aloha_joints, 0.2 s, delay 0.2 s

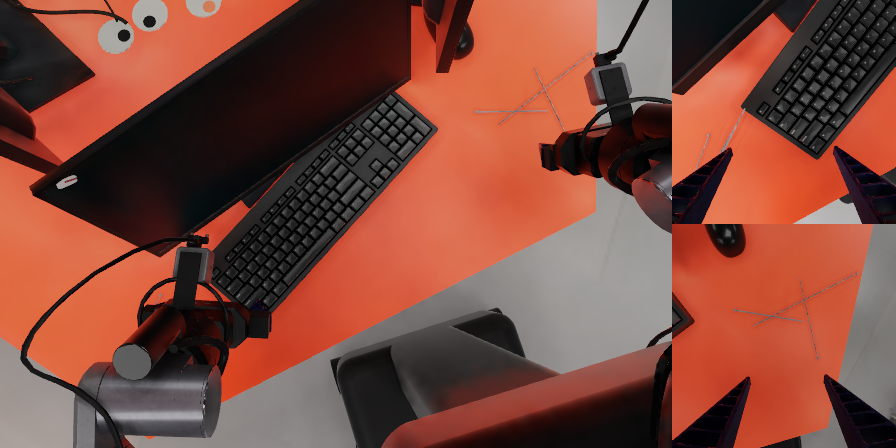R joints 1 -19 8 -137 -11 101 -66, 295 -244 108, 42 -4 -91, -9 -100 0, 76. L joints 23 42 6 -136 42 80 92, 224 311 87, 31 -13 -94, -35 -94 1, 103. Camera 203 138 866, 10 -3 -99, -30 -95 0
[0.396, 0.735, 0.113, -2.369, 0.742, 1.397, 1.598, 1.00, 0.026, -0.340, 0.143, -2.396, -0.185, 1.754, -1.158, 0.73]

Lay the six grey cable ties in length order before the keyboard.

[0.342, 0.871, 0.152, -2.196, 0.894, 1.405, 1.797, 1.00, -0.171, -0.370, 0.101, -2.181, -0.250, 1.838, -1.016, 0.60]
